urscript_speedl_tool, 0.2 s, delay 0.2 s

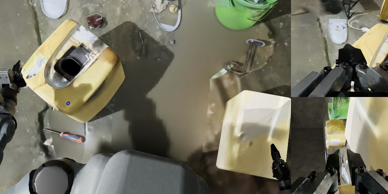R 491 1082 36, -13 21 97, 11 97 -19, 12. L -483 1009 353, -3 42 91, 100 0 3, 0. Camera 1443, 0 98 21, 100 0 0

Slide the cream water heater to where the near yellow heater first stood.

speedl(in_tool([0.092, 0.028, -0.094, 0.02, -0.01, 0.03]), a=5) # right
rq_move(227) # right
speedl(in_tool([0.000, 0.000, 0.000, 0.00, 0.00, 0.00]), a=5) # left
rq_move(255) # left
